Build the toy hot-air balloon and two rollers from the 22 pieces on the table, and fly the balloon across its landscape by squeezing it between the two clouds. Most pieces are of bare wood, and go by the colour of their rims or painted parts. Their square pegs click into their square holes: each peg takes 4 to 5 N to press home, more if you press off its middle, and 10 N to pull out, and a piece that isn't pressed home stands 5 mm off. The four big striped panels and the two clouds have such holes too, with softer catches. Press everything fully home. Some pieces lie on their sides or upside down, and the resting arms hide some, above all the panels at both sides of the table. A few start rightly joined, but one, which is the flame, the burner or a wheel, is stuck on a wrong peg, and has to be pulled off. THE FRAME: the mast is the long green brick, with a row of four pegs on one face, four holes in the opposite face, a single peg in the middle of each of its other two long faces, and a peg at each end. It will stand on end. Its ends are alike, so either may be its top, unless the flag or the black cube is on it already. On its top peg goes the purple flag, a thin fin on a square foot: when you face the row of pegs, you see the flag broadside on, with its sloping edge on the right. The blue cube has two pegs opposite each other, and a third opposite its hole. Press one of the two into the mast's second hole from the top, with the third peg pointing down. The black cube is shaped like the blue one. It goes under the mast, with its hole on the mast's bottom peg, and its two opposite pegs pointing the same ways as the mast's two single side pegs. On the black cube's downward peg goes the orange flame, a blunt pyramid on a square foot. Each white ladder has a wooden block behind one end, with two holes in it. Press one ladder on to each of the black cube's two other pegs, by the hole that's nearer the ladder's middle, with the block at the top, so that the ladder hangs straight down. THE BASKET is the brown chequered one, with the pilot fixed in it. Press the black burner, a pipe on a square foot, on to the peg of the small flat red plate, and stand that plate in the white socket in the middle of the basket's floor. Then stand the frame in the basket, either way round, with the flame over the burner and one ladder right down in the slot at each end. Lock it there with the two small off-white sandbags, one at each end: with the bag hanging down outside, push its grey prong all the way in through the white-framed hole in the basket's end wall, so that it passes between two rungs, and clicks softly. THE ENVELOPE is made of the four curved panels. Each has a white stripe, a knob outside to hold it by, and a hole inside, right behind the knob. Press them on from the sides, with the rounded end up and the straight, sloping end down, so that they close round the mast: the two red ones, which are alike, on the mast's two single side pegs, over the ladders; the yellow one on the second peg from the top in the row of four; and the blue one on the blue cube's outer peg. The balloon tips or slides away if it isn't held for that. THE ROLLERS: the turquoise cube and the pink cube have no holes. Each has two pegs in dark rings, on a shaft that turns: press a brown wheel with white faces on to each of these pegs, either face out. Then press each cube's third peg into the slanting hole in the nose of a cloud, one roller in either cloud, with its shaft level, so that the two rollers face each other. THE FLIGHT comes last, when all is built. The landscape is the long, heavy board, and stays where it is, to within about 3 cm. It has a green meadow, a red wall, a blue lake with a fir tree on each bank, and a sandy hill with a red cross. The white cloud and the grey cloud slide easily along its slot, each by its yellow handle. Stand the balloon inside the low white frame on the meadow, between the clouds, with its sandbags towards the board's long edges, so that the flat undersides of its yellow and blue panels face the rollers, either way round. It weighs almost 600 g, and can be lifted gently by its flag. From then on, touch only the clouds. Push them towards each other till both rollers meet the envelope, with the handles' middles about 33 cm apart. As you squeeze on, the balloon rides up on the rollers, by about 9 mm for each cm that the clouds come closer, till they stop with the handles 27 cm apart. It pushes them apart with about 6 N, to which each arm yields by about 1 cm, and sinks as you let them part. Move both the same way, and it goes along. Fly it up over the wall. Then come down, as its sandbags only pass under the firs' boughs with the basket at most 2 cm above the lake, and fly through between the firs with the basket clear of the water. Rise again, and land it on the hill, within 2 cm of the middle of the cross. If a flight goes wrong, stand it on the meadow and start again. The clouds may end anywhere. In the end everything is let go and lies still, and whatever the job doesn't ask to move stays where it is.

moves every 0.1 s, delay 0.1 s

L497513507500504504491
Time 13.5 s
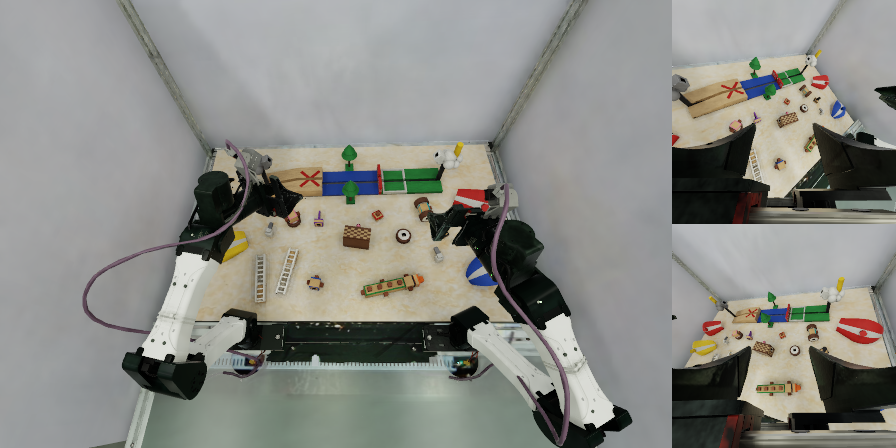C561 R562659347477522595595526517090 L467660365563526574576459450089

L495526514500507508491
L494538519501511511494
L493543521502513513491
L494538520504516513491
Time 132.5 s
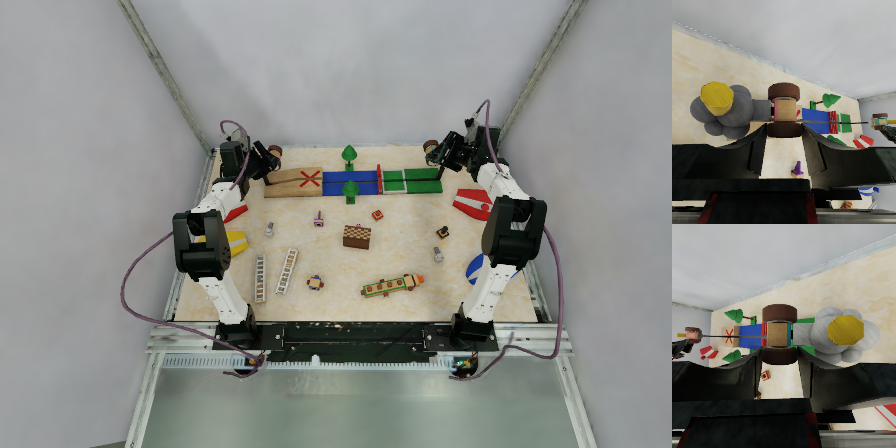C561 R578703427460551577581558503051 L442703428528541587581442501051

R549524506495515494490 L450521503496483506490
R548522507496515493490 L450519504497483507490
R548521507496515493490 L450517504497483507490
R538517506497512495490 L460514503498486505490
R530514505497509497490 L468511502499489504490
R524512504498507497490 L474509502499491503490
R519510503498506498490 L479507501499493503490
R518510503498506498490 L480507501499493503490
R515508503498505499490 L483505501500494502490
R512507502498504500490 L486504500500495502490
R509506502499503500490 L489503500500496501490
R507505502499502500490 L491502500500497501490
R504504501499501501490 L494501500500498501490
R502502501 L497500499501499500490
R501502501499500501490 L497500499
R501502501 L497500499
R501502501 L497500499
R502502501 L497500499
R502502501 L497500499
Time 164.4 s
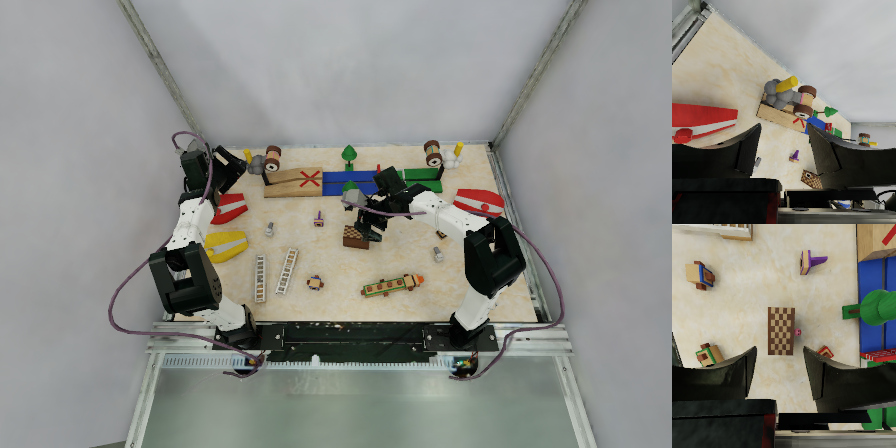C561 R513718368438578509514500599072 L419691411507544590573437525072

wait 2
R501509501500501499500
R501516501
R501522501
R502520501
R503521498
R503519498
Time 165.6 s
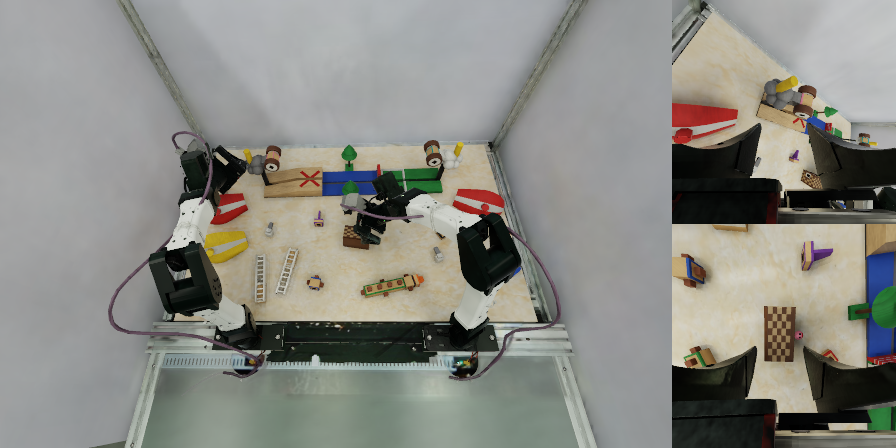C561 R513725369438578509514500599072 L419691411507544590573437525072

R503516498
R504516497
R504515497
R504513496
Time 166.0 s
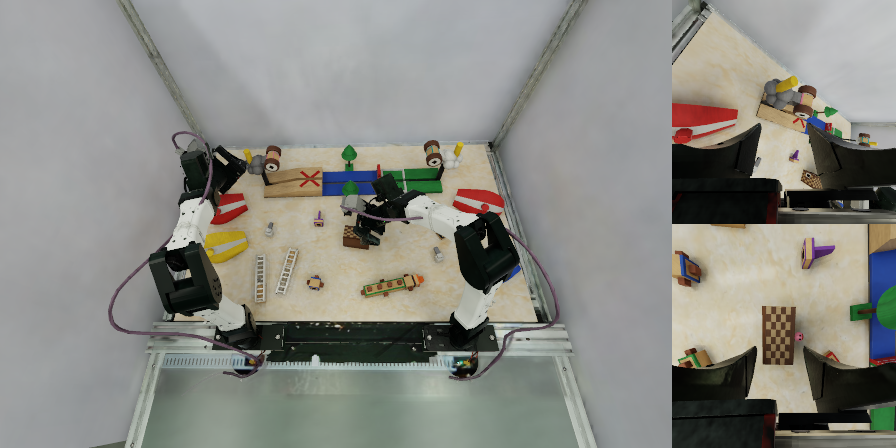C561 R513727369438578509514499599072 L419691411507544590573437525072

R504511497
R504510496
R504510496
R504510496
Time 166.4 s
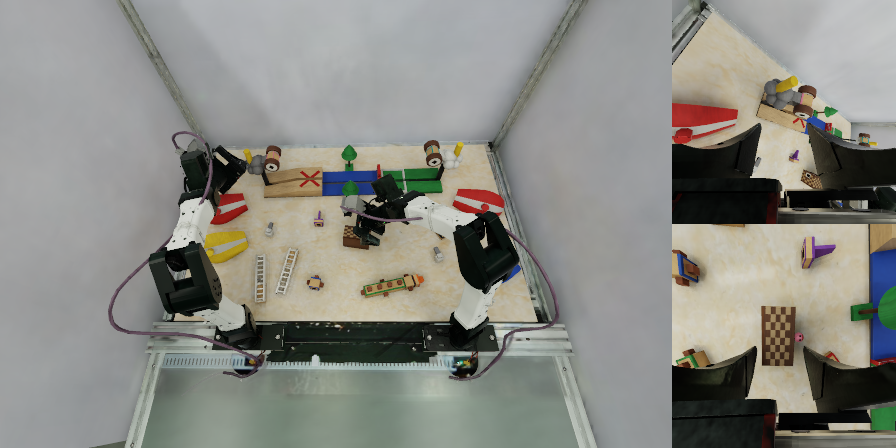C561 R512727370438577510514499599072 L419690411507544590574437525072

R504510496
R505510495
R504510495
R504510495
R505510496
R505510496
R505510496
R504510496
R504510495
R504508496
R503506498
R503506498
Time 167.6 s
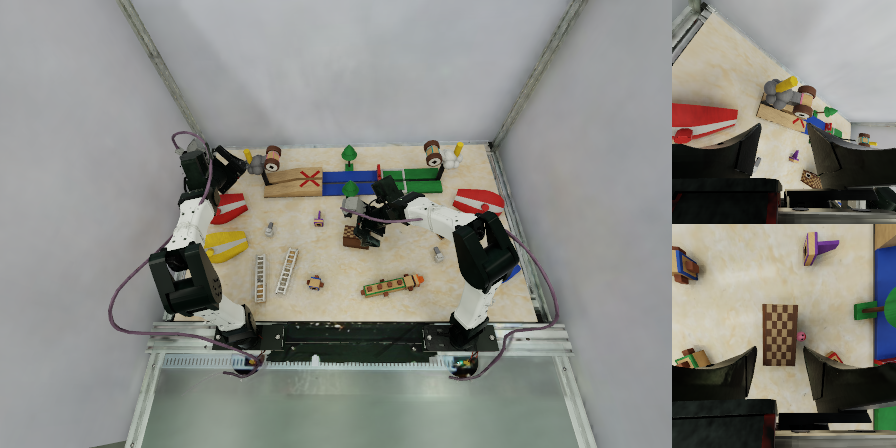C561 R513728369438578509514499599072 L419690411507544590573437525072

R503506498
R503506498
R503506498
R503506498
R503505498
R502503499
R501501501
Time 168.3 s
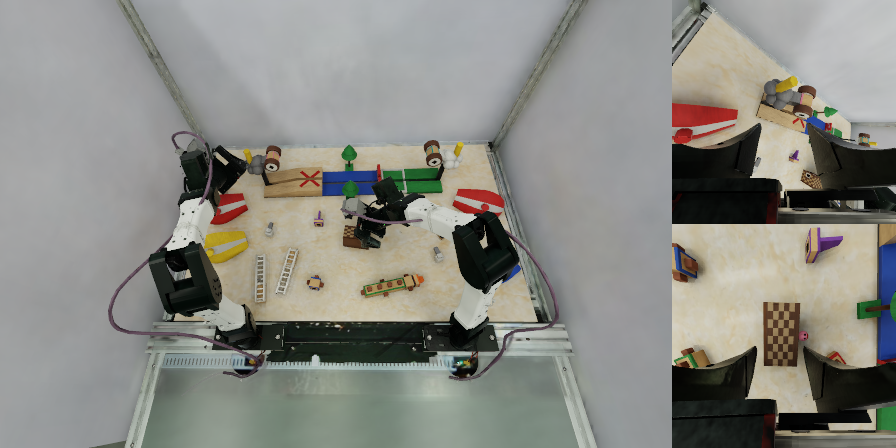C561 R513729368438578509514500599072 L419690411507544590573437525072

R502501500501501500460
R502501500500501500460
R502501500500501500460
R502501500500501499460
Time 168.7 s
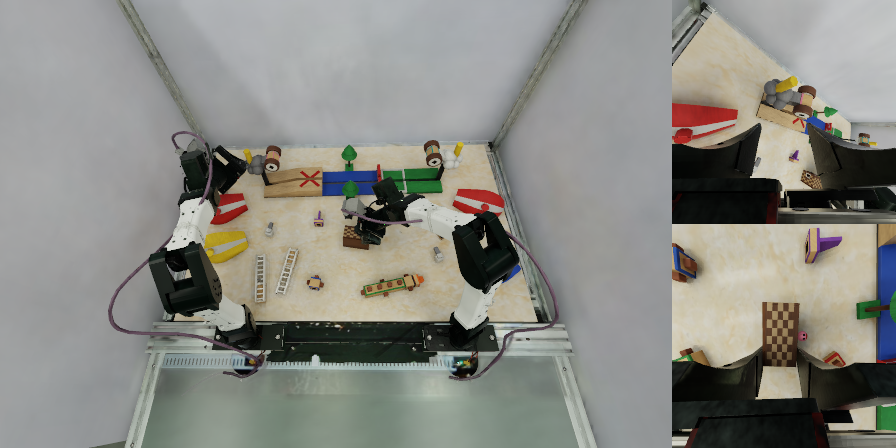C561 R513729368438578509514500599048 L419690411507544590573437525072

R502501500500501500460
R502501500500501500460
hold
hold
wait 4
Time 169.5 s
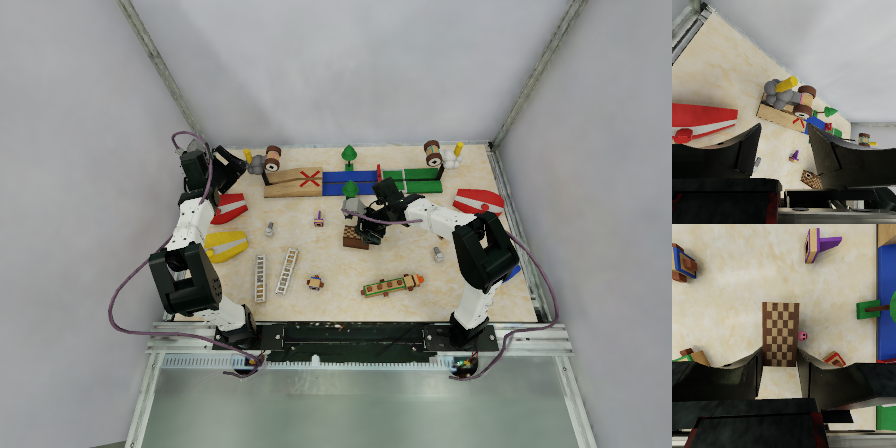C561 R513729368437577509514500599048 L419690411507544590573437525072

hold
hold
hold
R501495500 L511497491500506501500
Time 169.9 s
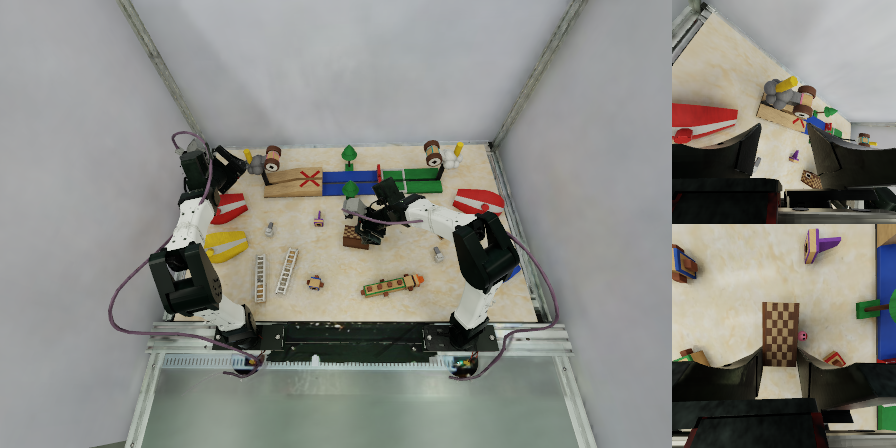C561 R513729368437577509514500599048 L419690411507544590573437525072

R501489500 L523495481500512503500
R501486500 L529494476500515503500
R501480499 L535492471500519504506
R500475499 L537494470499520505506
R501471499 L533500471498519505500
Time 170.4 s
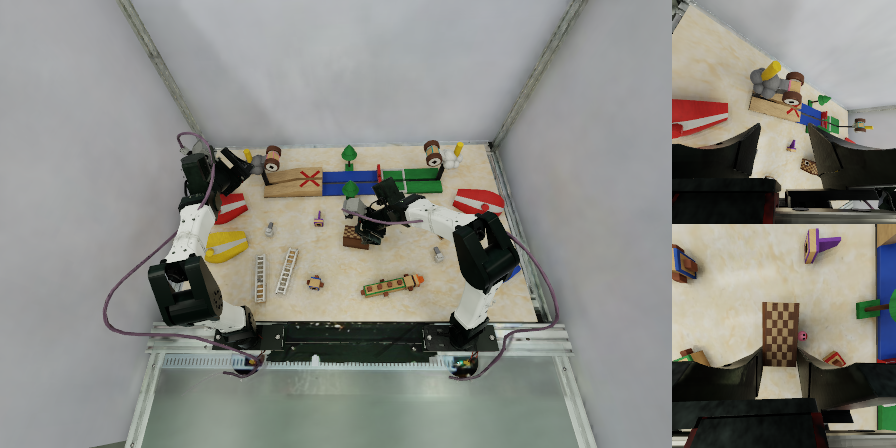C561 R514729368438578509514500599048 L428686403519541589577438512078

R499466501 L535502469497520505500
R497461502 L536503468497521505500
R495459505503500502490 L533503470497519504500
R494456507507498504490 L535502469497520504506
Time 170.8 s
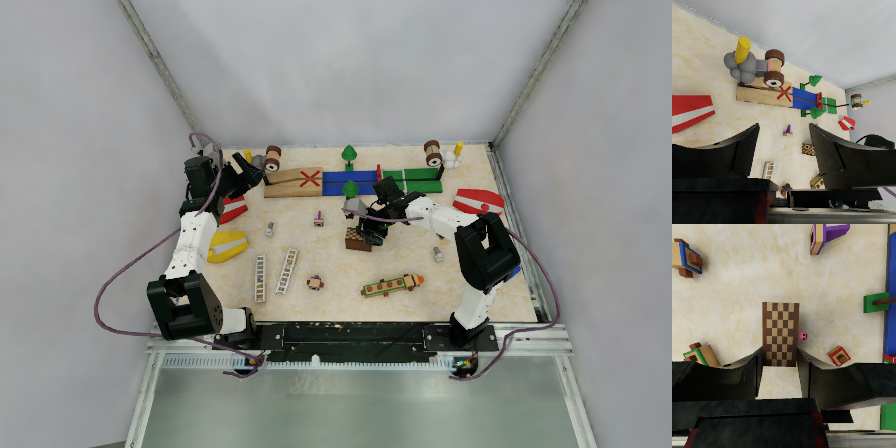C561 R515728366441580506515504599048 L438683395533542585581441498078

R493454508510496505490 L535502467497521505506
R493456508512495506490 L533503469497519505500
R492456509514493507490 L534502468497520505500
R492457509516491507490 L535501467497521505500
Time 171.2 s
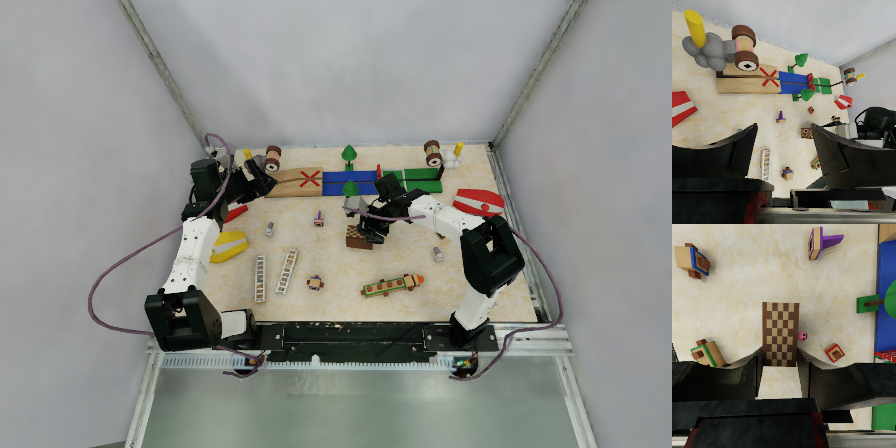C561 R515723366440579508513500599048 L448681386546543578581444483084

R491459508516490507490 L532501469497519504500
R490460506517489508490 L533498469497520504506
R489462504517488509490 L533494468499520504506
R488464502516488509490 L531492471499519504500
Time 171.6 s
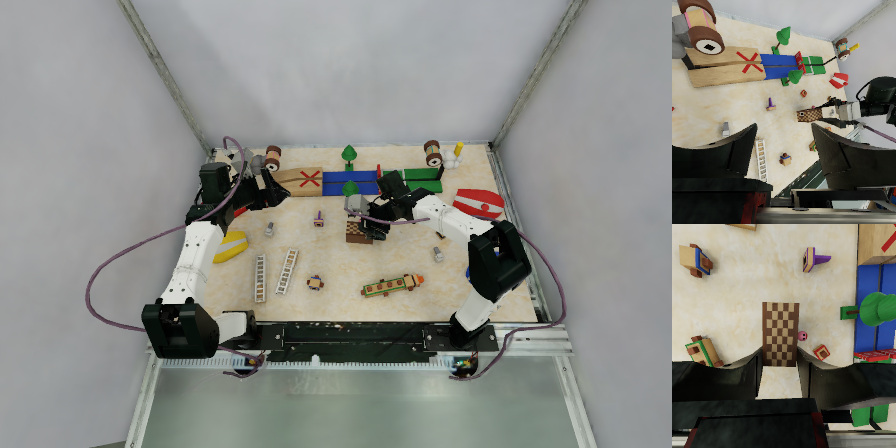C561 R515717367438577512506489599048 L458682377557547567579446470089

R486465501516487509490 L532488470501520504500
R484465500516487510490 L532486470501520504500
R484465500516487510490 L530487472501519504500
R483465499516487510490 L531488471501520504500
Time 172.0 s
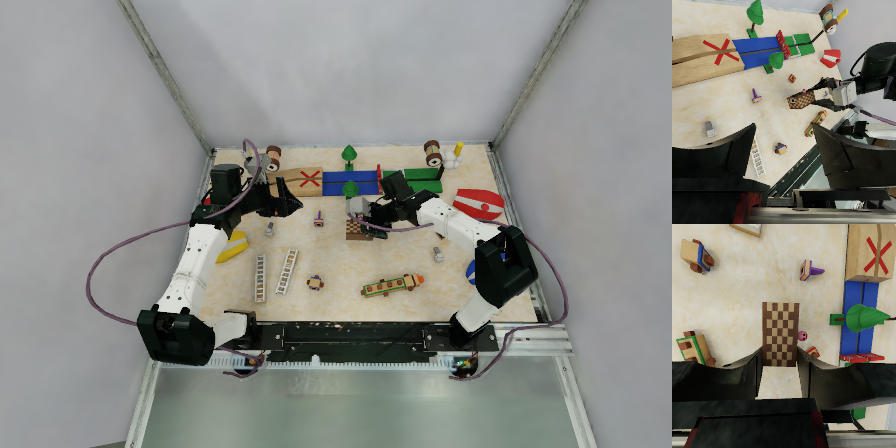C561 R515715367435575514499480598048 L468680367567549556574449456089

R481463499517486511490 L532488470500520504500
R480464499516487511490 L529489472500518503500
R480463498517486511490 L532490471500519503500
R480462498517485511490 L533492472500519504500
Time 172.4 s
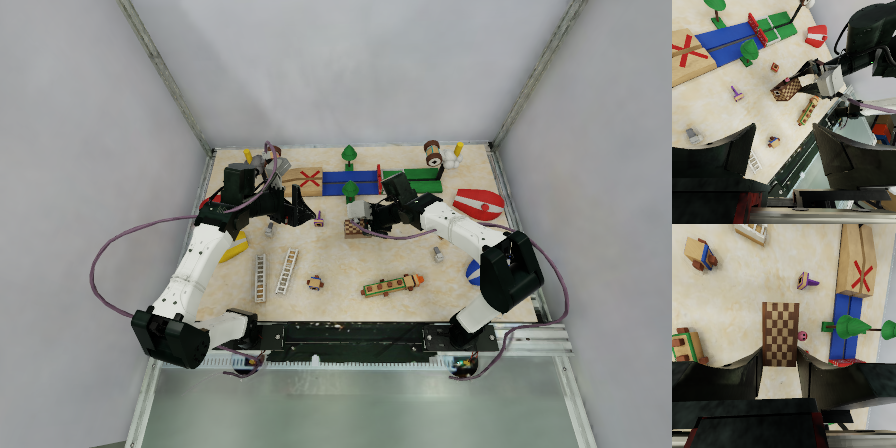C561 R514712367431571516492471595048 L478677359575550543566451443089

R480463498517486511490 L531493475500518504500
R479461497518485511490 L531501488500514503500
R478460496520484512490 L529513502499508503500
R478458496521482512490 L521515508498504503500
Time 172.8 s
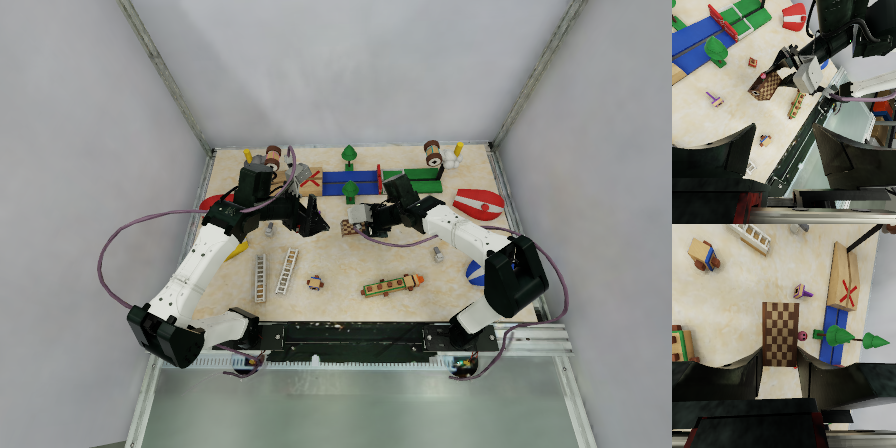C561 R512709366428567516484460590048 L487676351580551530556452432089

R478456496522482513490 L513511511
R477455496523481513490 L505505509
R477456495523481513490 L502503508
R477455494523481513490 L502503507
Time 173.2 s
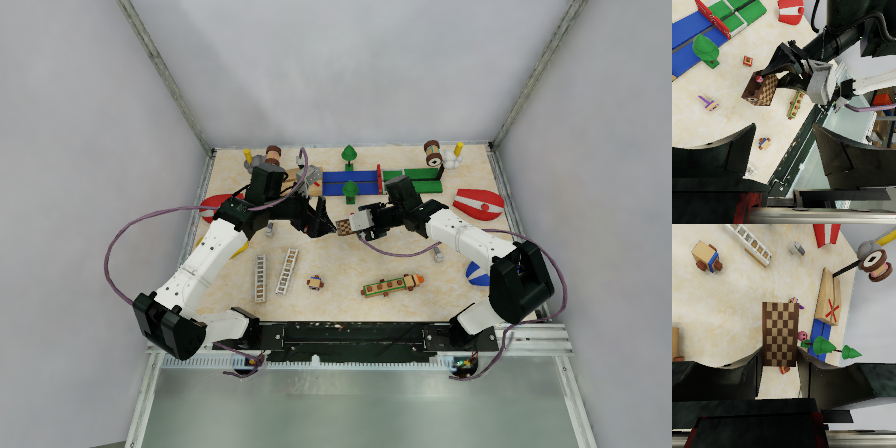C561 R509704365422561516475447581048 L490678351580552528555453431089

R477455494523481513490 L502503507
R478455494523481513490 L501504507
R478454493524481513490 L501504507
R478454492524481513490 L501504507
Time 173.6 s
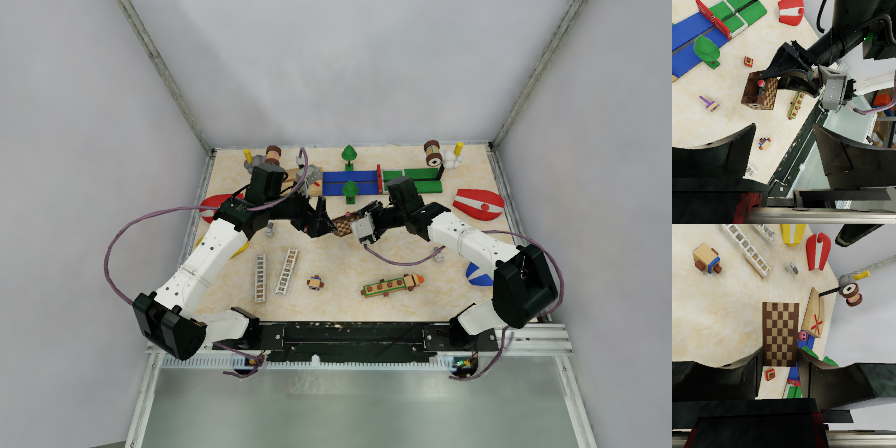C561 R506700364417554514469434569048 L490678351580552529555453431089

R479454491524481513490 L502503506
R481458492519484511490 L502504506
R483459493518485511490 L502503506
R484460493517486510490 L501503506
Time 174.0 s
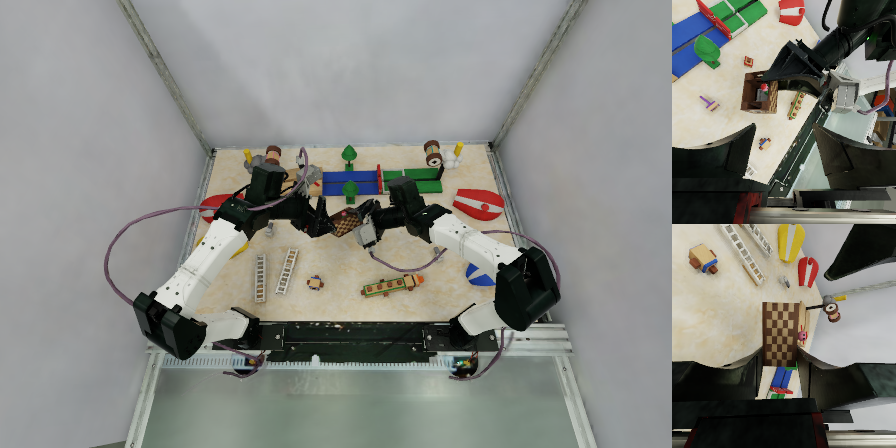C561 R504696363414549512465425556048 L490678352580552529555453431089

R484460493517486511490 L501502505
R485462494515488510490 L501502505
R485461494515488510490 L502502505
R486461494515488510490 L502502505
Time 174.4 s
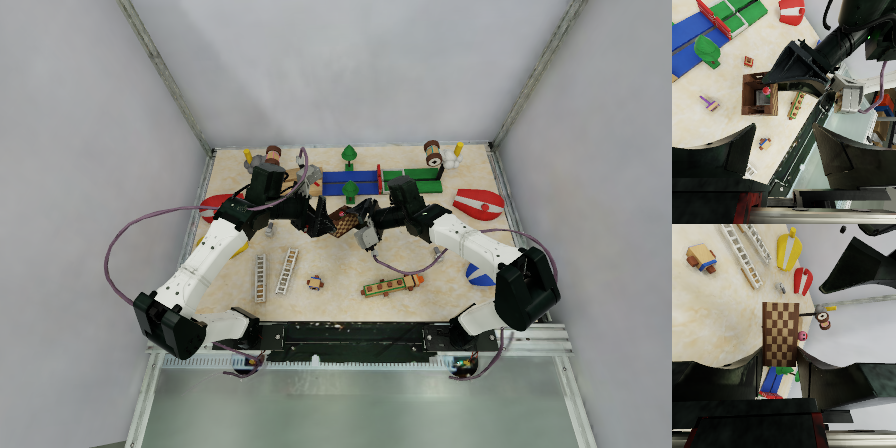C561 R502694362412546509463420547048 L490678352580552529555453431089

R485460493516487511490 L502502505
R486460494515488510490 L501503505
R488462495513491510490 L501502505
R489465496511493509490 L501502505
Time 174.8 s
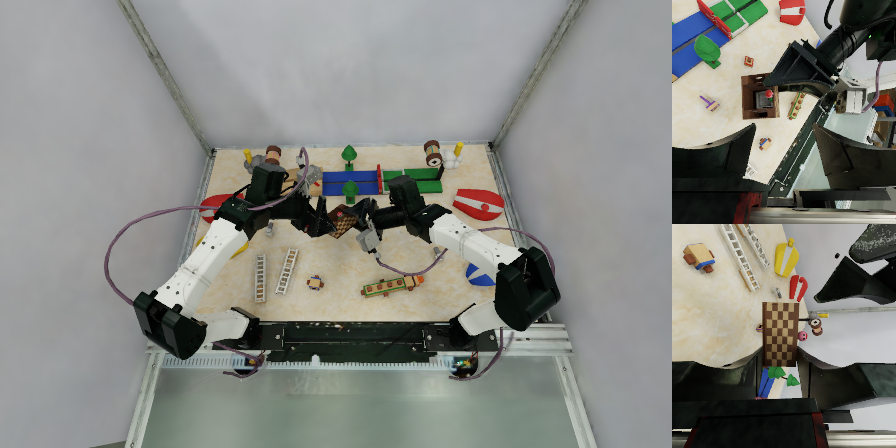C561 R501692361410544506462416539048 L491678352580553529556453431089

R490466496509494508490 L501500504
R490467496508494508490 L501500504
R491468495507494507490 L501500504
R491468495507494507490 L501500503
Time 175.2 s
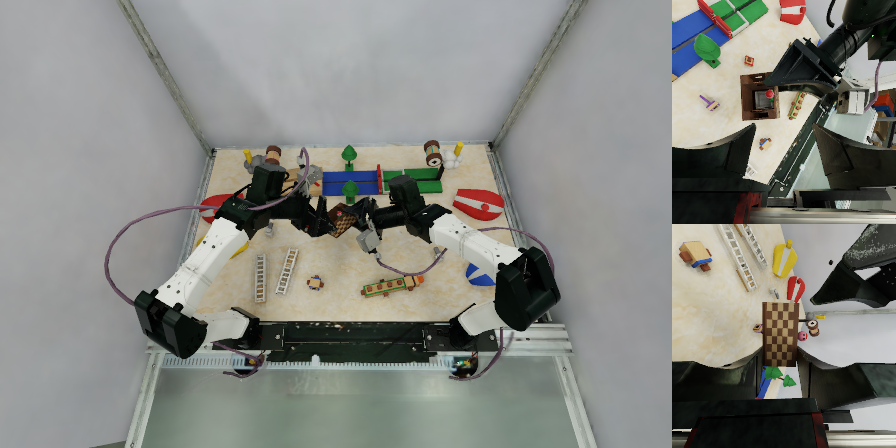C561 R501691361410543507462415537048 L491678352580553529556453431089

R491468495507494507490 L501500503
R491469495507494507490 L501500503
R491469495507495507490 L501500503
R491469495507495507490 L501500503
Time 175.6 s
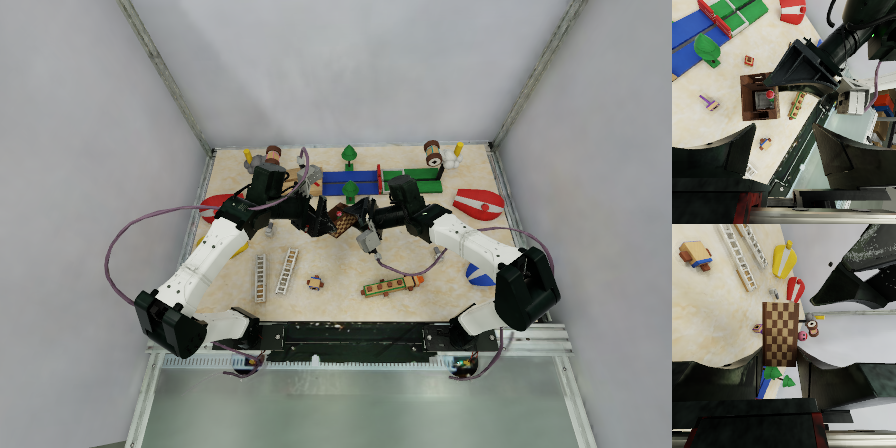C561 R501691361410543507462415536048 L491679352580553529556453431089

R491469495506495507490 L501499503
R491469495506495507490 L501499503
R491469495506495507490 L501498502
R491469495506495507490 L501496502
